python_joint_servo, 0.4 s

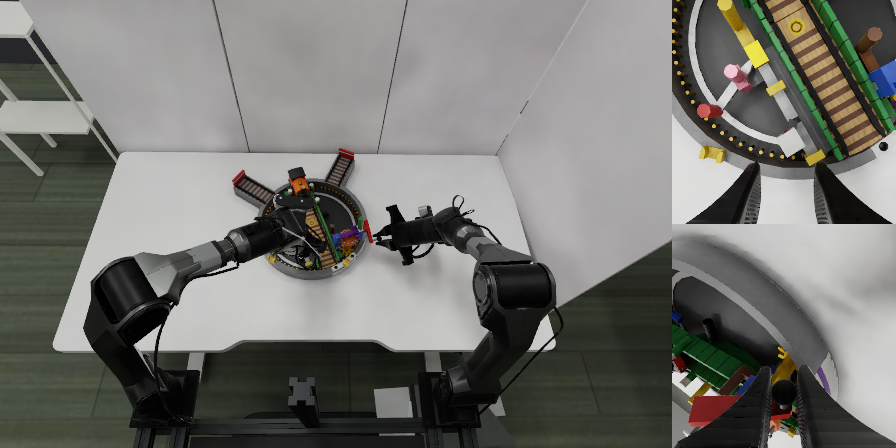R joints 3 103 -53 58 40 21, 354 -165 88, 28 56 -78, -80 -31 -52, 13. L joints -50 103 -76 20 54 -52, 301 38 140, 33 -3 -94, -12 -99 -1, 28. Camera -106 -36 939, 51 -2 -86, 1 -100 3
right.servo_j([0.061, 1.803, -0.928, 1.011, 0.695, 0.370])
right.gripper.move(0.013)
left.servo_j([-0.877, 1.799, -1.333, 0.343, 0.948, -0.907])
left.gripper.move(0.028)

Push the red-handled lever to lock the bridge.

right.servo_j([0.033, 1.767, -0.976, 0.943, 0.766, 0.400])
right.gripper.move(0.010)
